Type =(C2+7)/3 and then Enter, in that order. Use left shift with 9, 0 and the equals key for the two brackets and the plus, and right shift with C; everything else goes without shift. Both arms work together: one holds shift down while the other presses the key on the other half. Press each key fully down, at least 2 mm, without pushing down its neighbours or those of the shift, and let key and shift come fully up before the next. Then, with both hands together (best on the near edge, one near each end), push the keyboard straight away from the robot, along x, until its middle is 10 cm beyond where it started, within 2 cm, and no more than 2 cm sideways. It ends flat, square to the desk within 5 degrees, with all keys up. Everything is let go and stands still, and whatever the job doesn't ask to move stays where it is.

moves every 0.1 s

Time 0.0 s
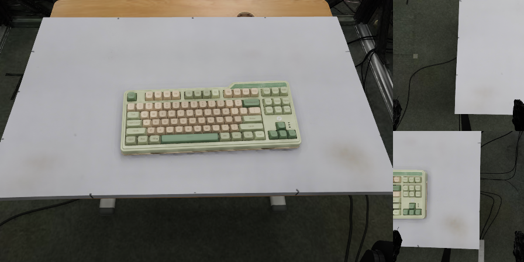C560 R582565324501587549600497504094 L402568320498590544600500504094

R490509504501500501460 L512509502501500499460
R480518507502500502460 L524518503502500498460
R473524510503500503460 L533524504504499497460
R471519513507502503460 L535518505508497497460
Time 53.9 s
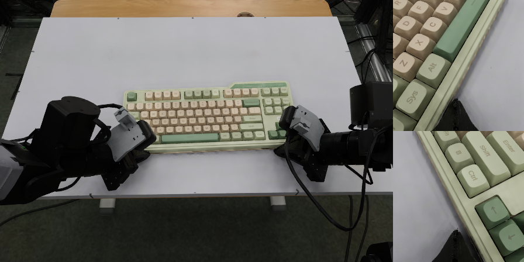C560 R543640315435570528542503591000 L478640313563569535549499413000

R501506515506500499500 L498510512502497501500
R503507516506500497500 L495510514502496502500
R505505517506501496500 L491506516502495503500
R507504520507502495500 L488503517503494504500
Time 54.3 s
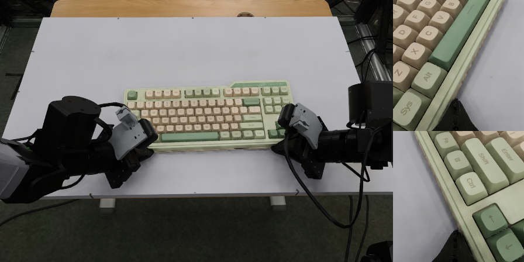C560 R542640317432568528540502591000 L480640314566566535548499412000

R508503522508502495500 L487502520503494505500
R510501525509502494500 L487501523504493505500
R510500527509502494500 L489502526504493505500
R510501529509503493500 L489502529503493505500
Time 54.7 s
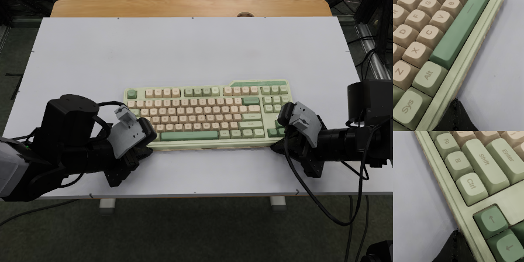C560 R542640317432568528540503592000 L480640315567566535547499412000

R509500530509503493500 L489502530503493505500
R509500530509503493500 L489502531503493505500
R510500530509503494500 L488501530504493506500
R509500530509503494500 L488500529504493506500
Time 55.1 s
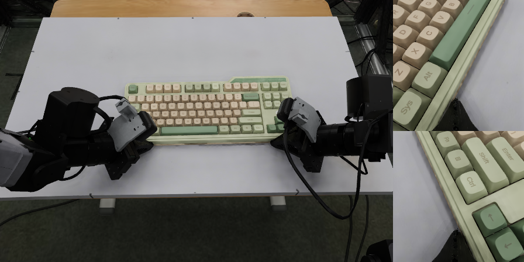C560 R542640320432568528540503591000 L479640319567565535547499412000

R509500531509503494500 L487500529504493506500
R509500531509503494500 L488500530503493505500
R510499532509504494500 L487500531503493505500
R510499531509504494500 L487500530504493505500
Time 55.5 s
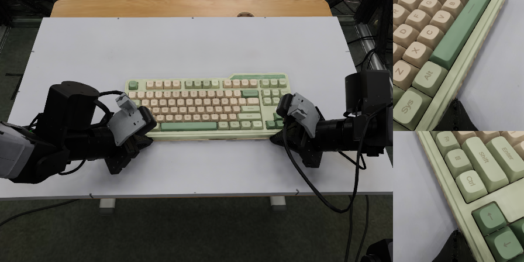C560 R542640322432568528540503591000 L479640321567566535547499412000

R508500532509504494500 L488500530504494505500
R508501533509504494500 L488499531504493505500
R508501534509504494500 L489500533504493505500
R509501533509504494500 L489500532504493505500
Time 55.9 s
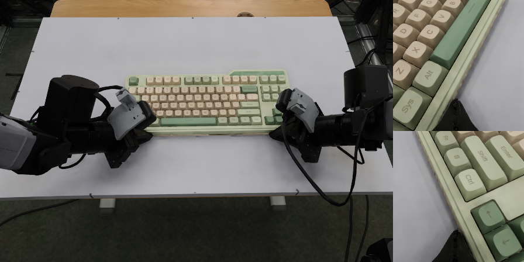C560 R542640325432568528541503591000 L479640324567566534546499411000

R509501533509504494500 L489500531504494505500
R509500532509504494500 L489500531504494505500
R509500532509504493500 L489500531504494505500
R509500532509504493500 L489500531504494505500
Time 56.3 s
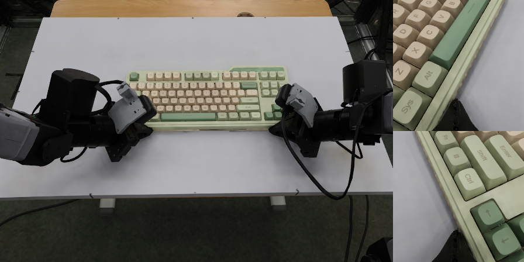C560 R542640328433568529542503591000 L479640327567566534546499411000

R509501532509504494500 L489500531504494505500
R509500532508504494500 L489501531504494505500
R508500531508504494500 L489500531504494505500
R508501531508504494500 L488500531504494505500
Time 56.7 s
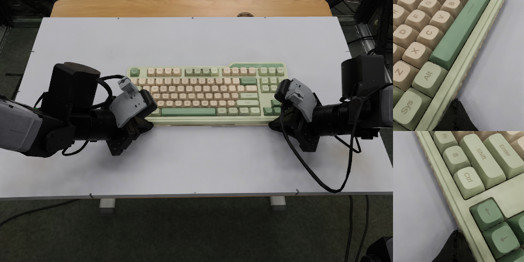C560 R542640331433568529542502591000 L479640330567566534545500411000

R508501531508504494500 L488500530504494505500
R507502531508504495500 L488500531504494505500
R507501531508503495500 L488500531504494505500
R507501531509503494500 L488500531504494505500
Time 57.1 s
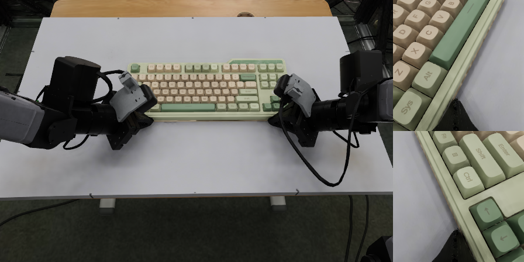C560 R542640333433568530543503590000 L479640333567566534545500411000

R507502531509503494500 L489501531504494505500
R508502530508504494500 L489501531504494505500
R508501531508504494500 L489501532504494505500
R508501530508504494500 L489502532504494505500
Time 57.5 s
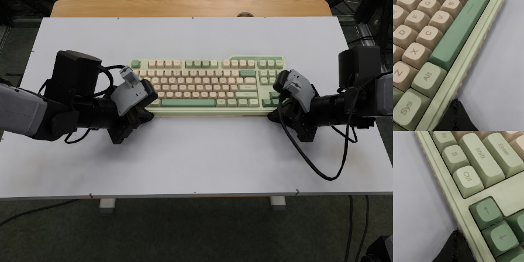C560 R542640336434568530543502590000 L479640337567566533544500410000

R508501530508504495500 L489502531504494505500
R508501529508503495500 L488502531504494505500
R508501530508503495500 L488501530504494505500
R508501530508503495500 L487501530504494505500
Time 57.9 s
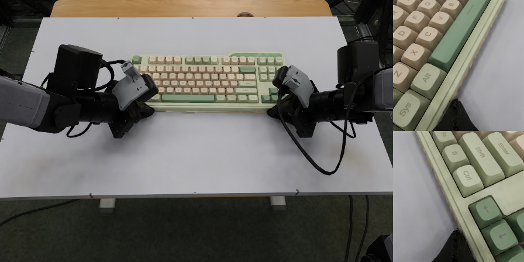C560 R542640339434568531544502590000 L479640340567566533544500410000

R508501527508504495500 L487501527503494505500
R508501524508503495500 L487501524503494505500
R507502516506503495500 L488503515502495505500
R507504510505503495500 L488504509500495504500
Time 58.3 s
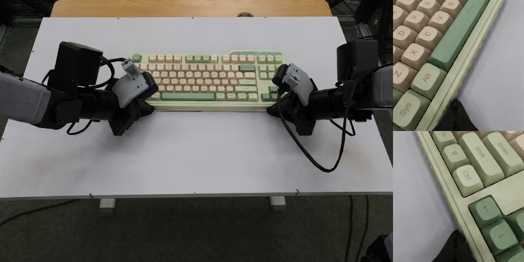C560 R542641340434568531544502590000 L479640341567566533544500410000

R507505506503503495500 L488506505499495504500
R506505503503502495500 L489508502498496504500
R506506500502502495500 L490510499498496504500
R506507497501502496500 L491512497497497505500
R505507495500502496500 L491513494496497505500
R505508492500502496500 L491513492495497505500
R504509490499502496500 L491515489494497505500
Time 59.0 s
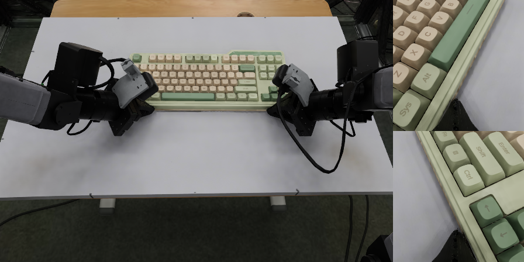C560 R542640339434568531544502590000 L479640341567566533544501410000

R504509491499502496500 L491514489494497505500
R504509493499502496500 L491514489494497505500
R504509494499501496500 L491514489494497505500
R504509494499501496500 L491514489493497505500
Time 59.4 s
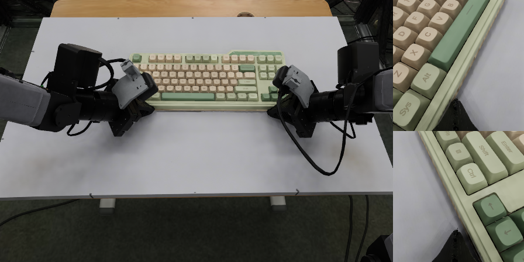C560 R542640339434568531544502590000 L479640341568565534544502410000

R504509494499501496500 L490515489493497505500
R500500500500500500500 L500500500500500500500
hold
hold
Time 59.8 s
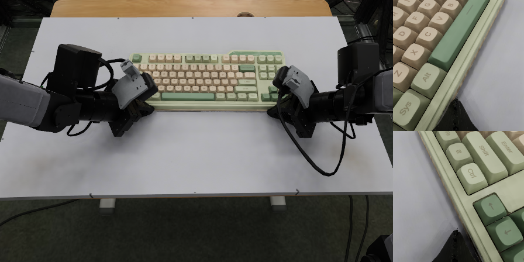C560 R542640339434568532544501590000 L479640340568565534544502410000

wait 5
R504493491 L496493490
R508486481 L493486480
R512467470 L490468469
R514451465 L491449467
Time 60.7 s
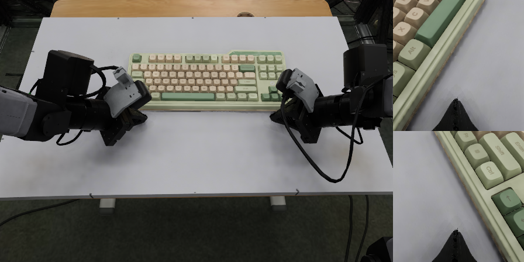C560 R543635333434569531544502590000 L475638333565568534545501411000

R514441468502499500540 L494432474503500498540
R512441468500499501540 L497429477502501497540
R507457474497498501540 L499450481499501498540
R504467482497498502540 L500466487497501499540
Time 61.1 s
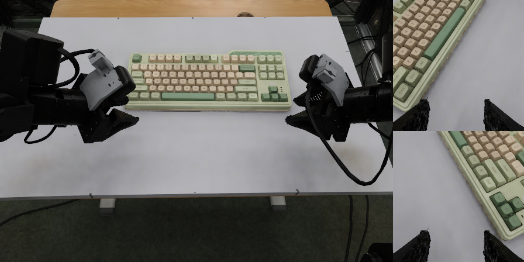C560 R547618326436569534545499589056 L472620326565567536546503411057

R502481489498498502540 L503478495498501499540
R501489493499498502529 L505481500501501498528
R501490498501498502513 L507480503503502497512
R501489502503499502505 L508477506505502496500
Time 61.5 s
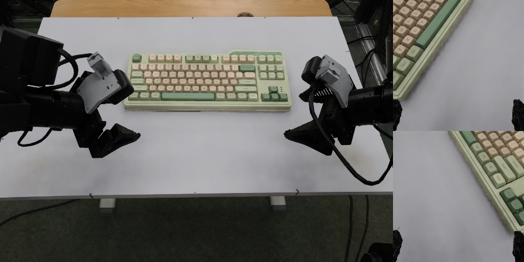C560 R547617322435570529544504589093 L471621323563570532546499411093

R501488505504499502500 L509476508506502495500
R501488506505499502500 L509475509507502495500
R500489505505499502500 L508477508506502495500
R499492503503499502500 L507484505504502496500
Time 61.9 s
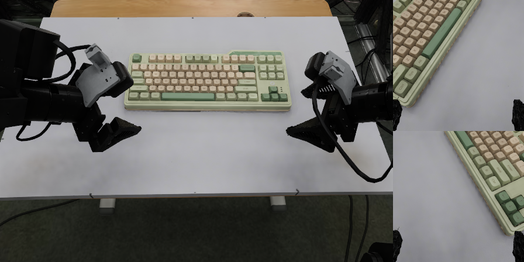C560 R548615323435569531544502590093 L472616325565568535546502411093

R499495501 L505492502502501497500
R499497501 L504497500
L503498500
L502498501
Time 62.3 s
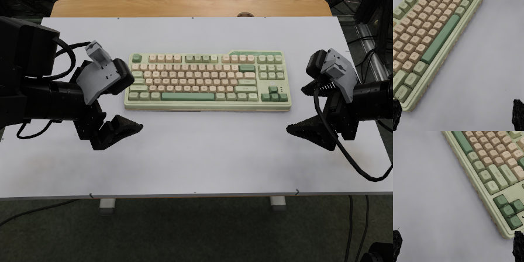C560 R547614324434568531544501590093 L473615325566567534545501411093

L501498502
L500499501
hold
hold
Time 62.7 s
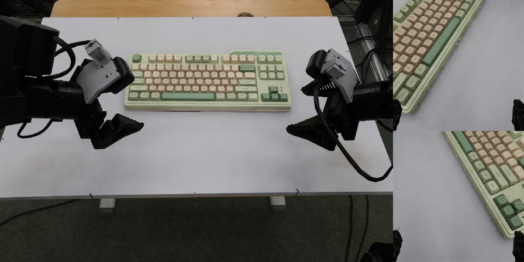C560 R547614323434568531544501590093 L473614326567566535545502411093

hold
hold
L499502499
L499502499
L499502499
L499502499
L499502499
L499502499
L499502500
L499502499
L499502499
L499502499
L499502499
L499502500
L499502499
L499502499
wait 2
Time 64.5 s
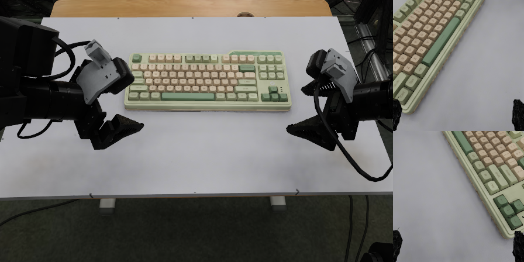C560 R547614324434568531544501590093 L473614326567566535545502411093

hold
hold
hold
hold
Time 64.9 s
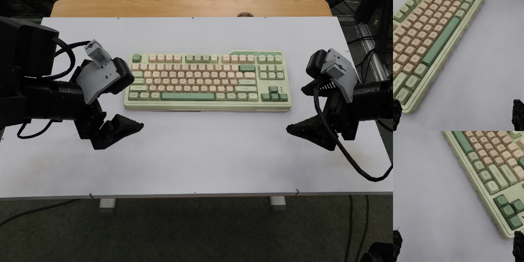C560 R547614324434568531544501590093 L473614326567566535545502411093

done
